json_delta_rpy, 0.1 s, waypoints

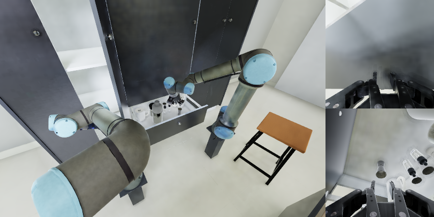R 317 -166 153, 21 -45 -87, 90 43 0, 35. L 218 340 261, 3 -90 -43, -27 -42 86, 32. Camera -400 377 821, 68 -37 -63, -48 -88 0

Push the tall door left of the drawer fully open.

{"right": {"position": {"x": -0.2, "y": 0.3, "z": 0.4}, "rotation": {"roll": 0.1, "pitch": -0.1, "yaw": 0.1}, "grip": 0.41}, "left": {"position": {"x": -8.5, "y": -19.3, "z": 0.1}, "rotation": {"roll": 0.0, "pitch": 0.0, "yaw": -0.3}, "grip": 0.36}}
